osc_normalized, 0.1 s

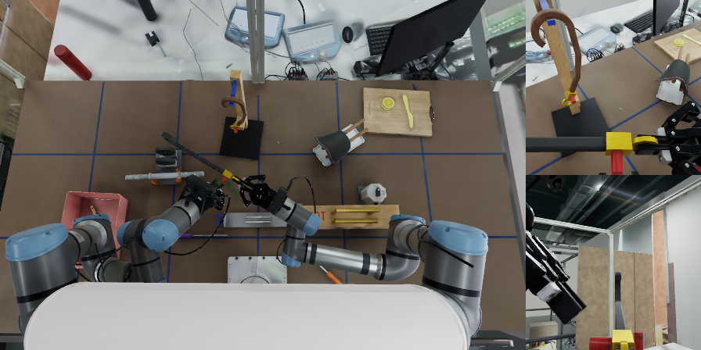R 382 62 404, 50 85 14, 86 -51 0, 7. L 354 123 448, 57 -35 -74, -52 -85 0, 25. Camera 146 -32 1460, 23 0 -97, -1 -100 0

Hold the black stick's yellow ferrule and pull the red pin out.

[0.000, 0.000, 0.000, 0.000, 0.000, 0.000, 1.00, 0.023, -0.014, -0.030, -0.001, 0.000, -0.004, 0.44]
